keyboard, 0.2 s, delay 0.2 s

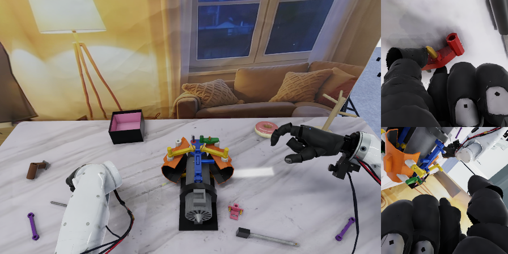R 223 440 355, -86 39 -33, 32 -8 -94, 42, tips -63 -105 192, -52 -158 205, -50 -116 104, -25 -109 113, -14 -106 108. L -358 688 420, 7 96 29, -97 -1 26, 22, tips -18 122 206, -7 141 205, -23 116 122, -2 109 119, 11 106 111. Camera 703, -1 70 71, 100 2 0

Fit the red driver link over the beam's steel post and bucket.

R> z3 L> f1 w3 x22 thumb 4 5 -3 index 2 -8 -6
